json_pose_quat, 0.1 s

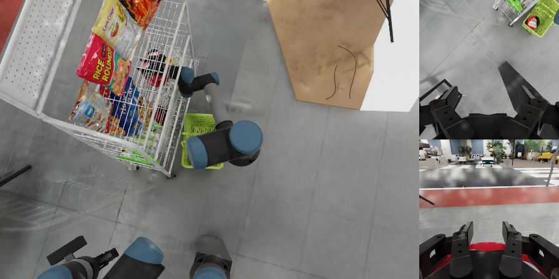R 611 -636 -361, 97 -8 -24, -8 -100 0, 42. L 330 246 296, 0 0 -100, -68 -74 0, 85. Camera 61 18 1297, 5 -20 -98, -97 -25 0
{"right": {"position": [0.611, -0.636, -0.361], "rotation": [0.025, 0.787, -0.034, 0.615], "gripper": 0.042}, "left": {"position": [0.330, 0.246, 0.296], "rotation": [0.001, 0.932, -0.363, 0.000], "gripper": 0.085}}

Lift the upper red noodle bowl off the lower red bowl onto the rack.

{"right": {"position": [0.613, -0.636, -0.363], "rotation": [0.021, 0.791, -0.037, 0.610]}}
